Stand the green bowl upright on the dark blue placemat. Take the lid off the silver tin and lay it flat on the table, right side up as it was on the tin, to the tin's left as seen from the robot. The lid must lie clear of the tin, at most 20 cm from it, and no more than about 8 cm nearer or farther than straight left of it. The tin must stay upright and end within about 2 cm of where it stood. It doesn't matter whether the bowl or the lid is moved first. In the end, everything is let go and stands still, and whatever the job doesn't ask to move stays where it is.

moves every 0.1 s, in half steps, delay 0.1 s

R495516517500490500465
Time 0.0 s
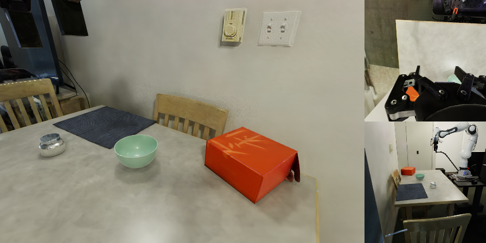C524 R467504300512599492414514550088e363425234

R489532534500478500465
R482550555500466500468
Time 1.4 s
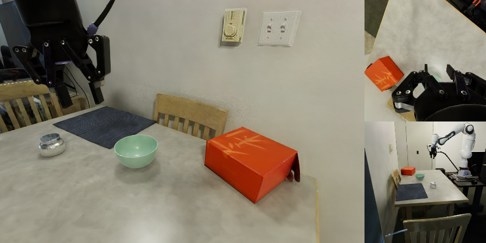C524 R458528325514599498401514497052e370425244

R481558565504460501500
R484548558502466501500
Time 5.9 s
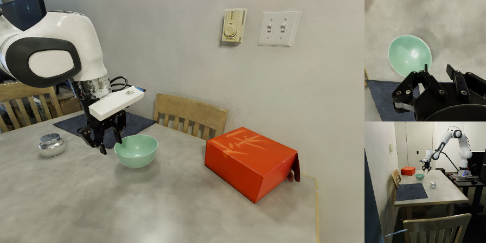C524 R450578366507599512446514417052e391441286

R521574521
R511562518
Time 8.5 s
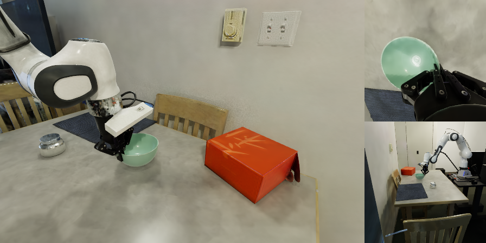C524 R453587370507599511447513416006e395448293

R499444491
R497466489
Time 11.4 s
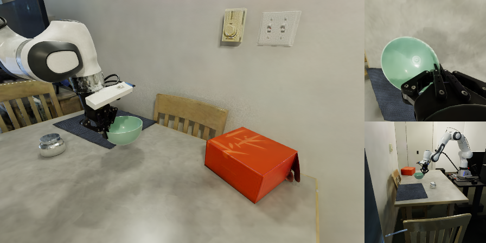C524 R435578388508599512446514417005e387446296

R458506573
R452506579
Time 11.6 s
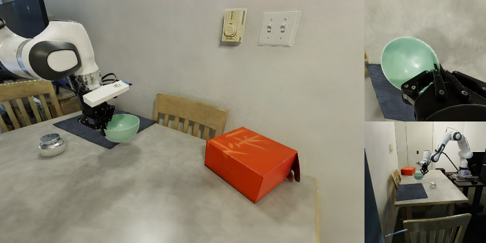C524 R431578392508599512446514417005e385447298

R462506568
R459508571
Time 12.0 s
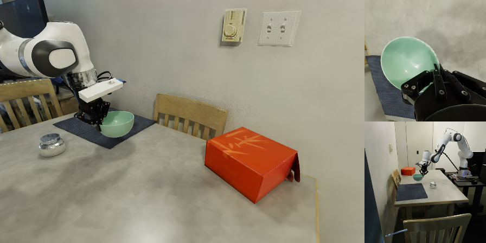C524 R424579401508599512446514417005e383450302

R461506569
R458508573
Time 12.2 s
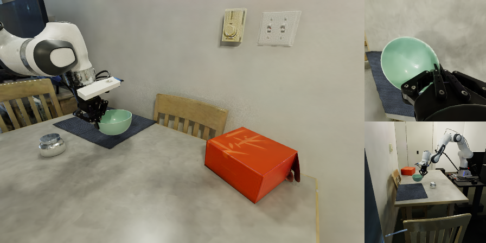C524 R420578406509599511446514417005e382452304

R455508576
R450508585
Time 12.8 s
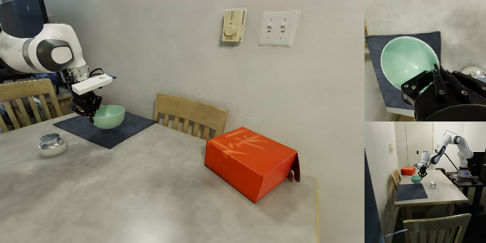C524 R409579419509599511446514417005e378459310

R460508573
R457512576
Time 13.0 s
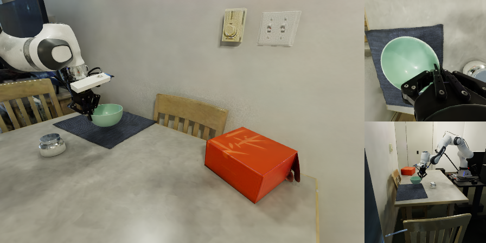C524 R405578424509599511446514417005e377462312

R454514578
R454514580
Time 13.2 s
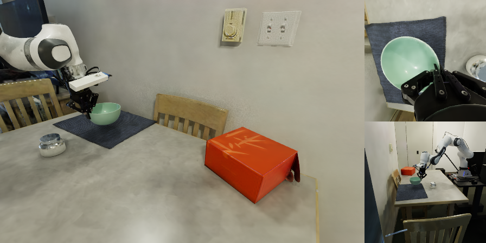C524 R401579428509599511446514417005e375465314

R460514571
R471526558
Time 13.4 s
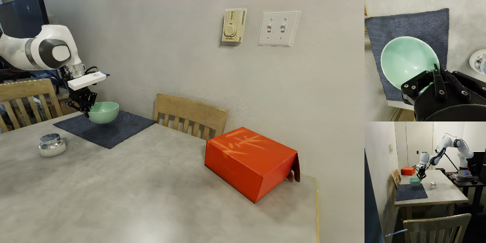C524 R397579432509599511446514417005e374468316

R484536545
R492542537
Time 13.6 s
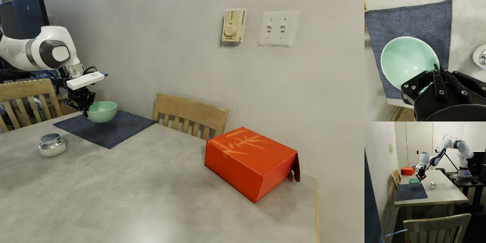C524 R395580436509599511447514417005e373472318

R495540530
R495534528
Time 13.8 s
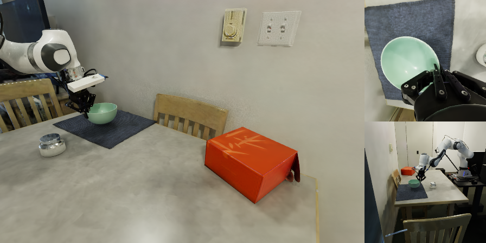C524 R394583437509599511447514417005e373475320

R494526525
R495516522
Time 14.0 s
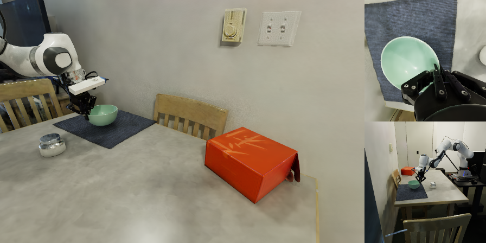C524 R394586438509599511447514417005e373477321

R496516518
R498516514
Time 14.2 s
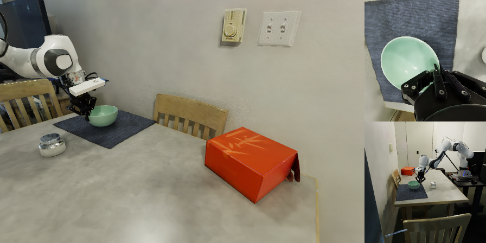C524 R393587439509599511447514417005e373479321

R498520512
R498518512
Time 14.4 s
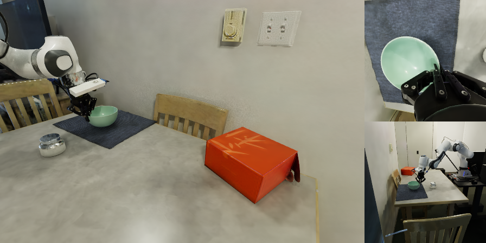C524 R393588439509599511447514417005e373479321

R498514512
R498510512
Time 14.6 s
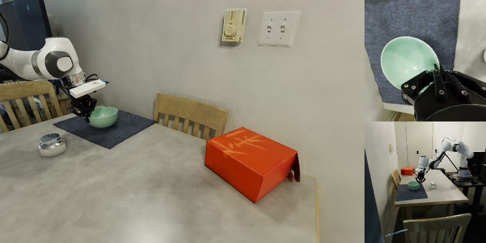C524 R393589439509599511447514417005e373480322

R498506512
R498504512
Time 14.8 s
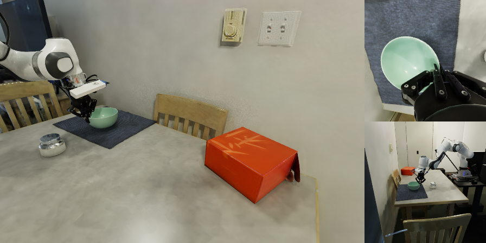C524 R393589439509599511447514417005e373481322

R498504512501500503534
R499504510501500504534
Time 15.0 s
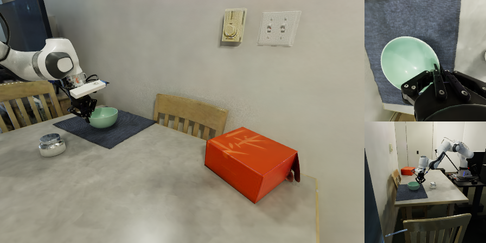C524 R393589440509599511446514417006e373481322

R500504506501500504532
R504504501499500502522
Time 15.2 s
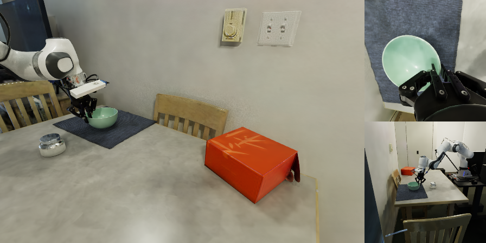C524 R393589441509599512446514417022e373482322

R504504499499500502512
R501502496
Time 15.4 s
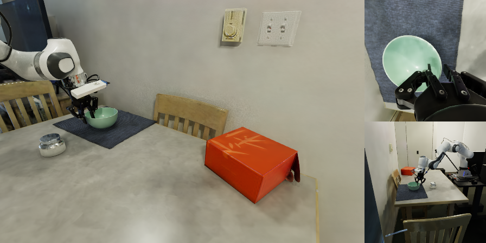C524 R393589441508599512446514417038e374482322

hold
R497500497
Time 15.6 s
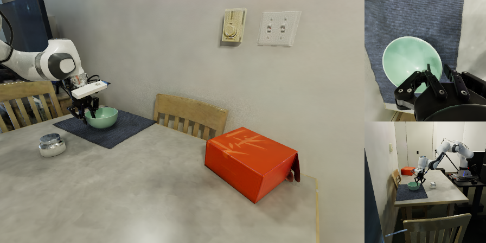C524 R394590441508599511446514417040e374483322

hold
hold
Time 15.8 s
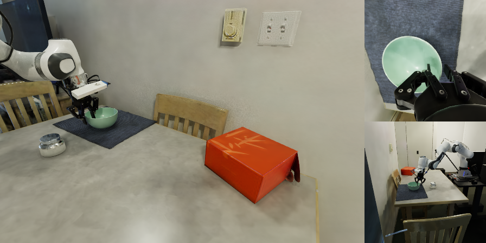C524 R393590441507599511446514417040e374483322

hold
hold
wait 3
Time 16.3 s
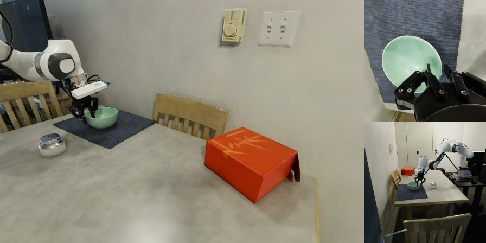C524 R393590441507599511446514417040e374483322

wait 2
R497474495
R497448491
R487412469498500499540
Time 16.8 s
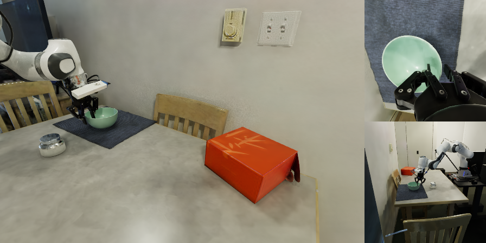C524 R393589441507599512446514417040e374482322

R480384445497500501540
R470404417495500503540
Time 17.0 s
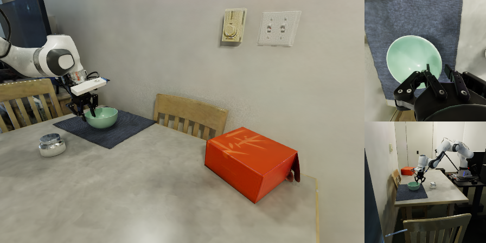C524 R393584441507599512446514417048e374479321

R463436394491500503535
R461470378490502505525
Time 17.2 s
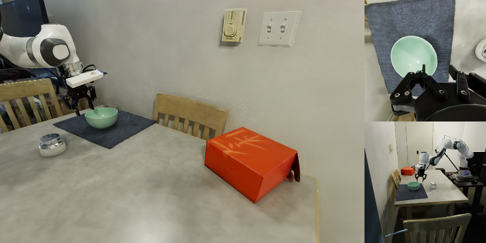C524 R391577438507599512446513417067e373471318

R468492397491502503515
R469500400494502505505
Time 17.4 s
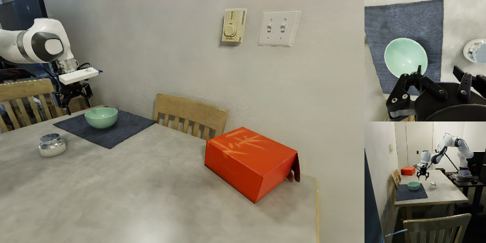C524 R389575430506600508447510416085e373465315

R470500402497504503500
R468500397496504505500
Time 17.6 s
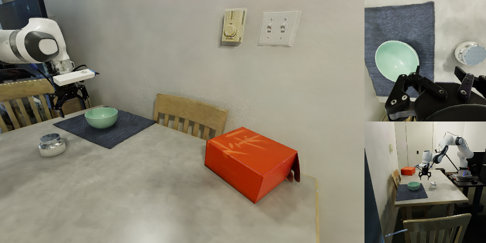C524 R387576424505600505447507415087e372461312

R472494416499504504500
R472492418499504504500
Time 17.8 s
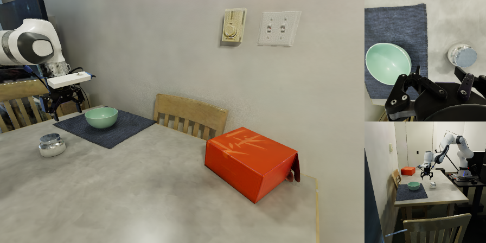C524 R385577417504600503448505415087e372457309

R472490424499506504500
R473492426501506504500
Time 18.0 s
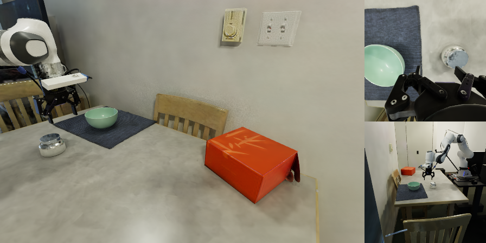C524 R383577412504600502448503415087e371454307

R474492435501506504500
R478492445501506504500
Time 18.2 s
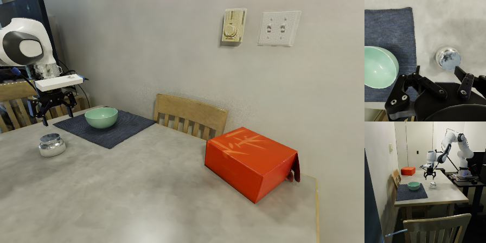C524 R382578407503600500448502414087e371451305

R485490462503508505500
R486490470503508505500
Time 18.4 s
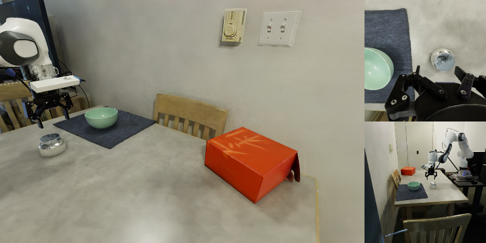C524 R381578403503600499449501414087e371449303

R487490475505508506500
R486492477505508506500
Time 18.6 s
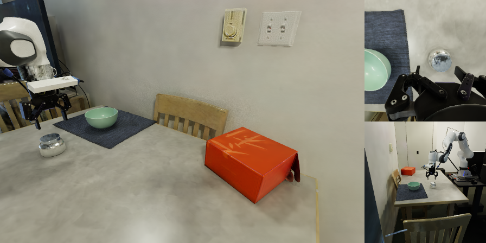C524 R380578401502600498448500414087e371448302

R486492479505508506500
R488492479505508504500
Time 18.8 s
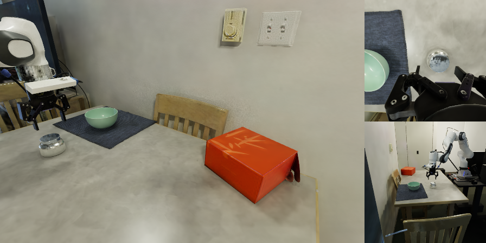C524 R380578399502600498448500414087e371448301

R488490479505508504500
R489490482505508504500
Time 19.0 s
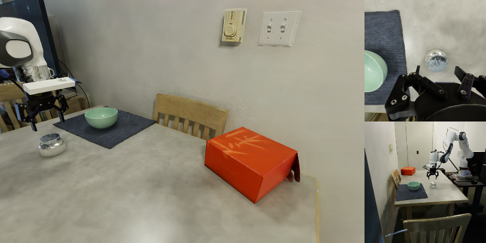C524 R379578398502600498448499414087e370447300

R490490486505508504500
R492490493505508504500
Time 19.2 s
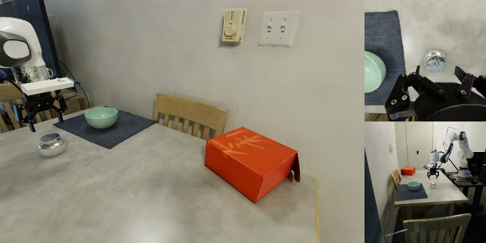C524 R379578397502600498448499414087e370446300

R492490498505508504500
R494490500505508504500
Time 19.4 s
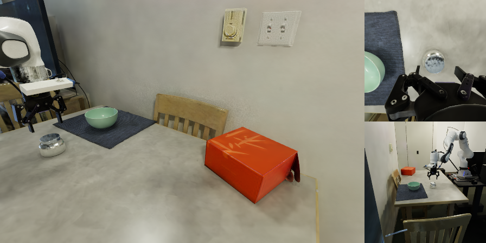C524 R378578396502600498448499414087e370446299

R494490500505508504500
R494490500505508504500
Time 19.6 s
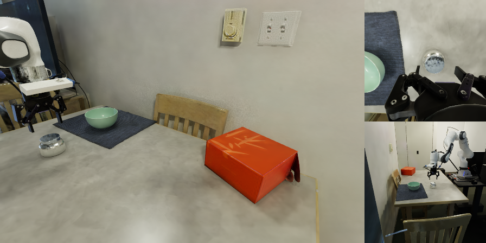C524 R378578396502600498448499414087e370446299

R496492501503506503500
R498494499
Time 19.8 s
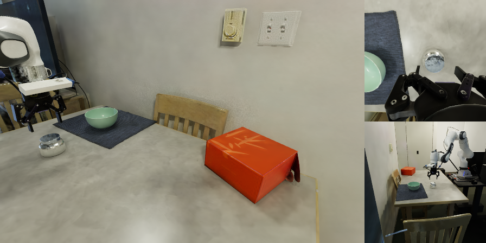C524 R378577396501600499447500415087e370445299

hold
hold
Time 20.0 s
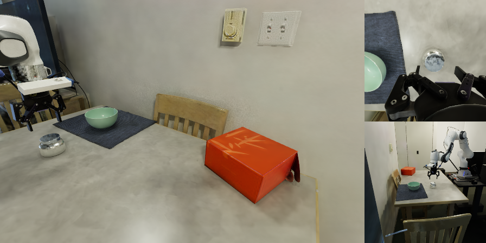C524 R378577396500600500446500416087e370445298

hold
hold
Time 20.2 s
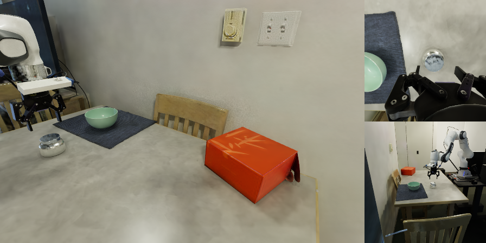C524 R378577396500600500446500416087e370445298

hold
R499520502
R499540504
R500566506
R499582508
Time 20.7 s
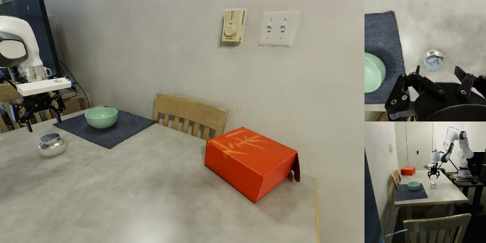C524 R378578395500600500446500416087e370445299

R501576511
R501564511
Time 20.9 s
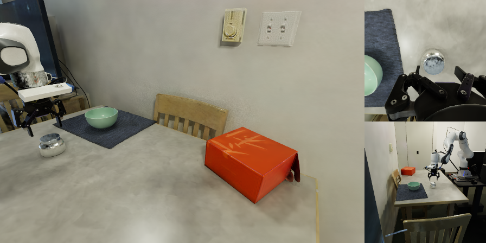C524 R377583395500600500445500416087e371447300

R502550513
R503532516
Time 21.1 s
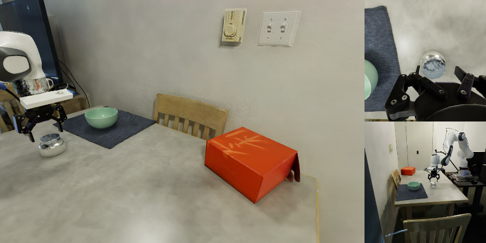C524 R377588394500600500445499416087e371449302

R503520518
R503514518
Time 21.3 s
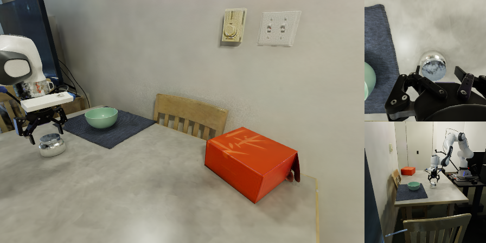C524 R377589394500600500445499416087e371450303

R503512518
R503512516
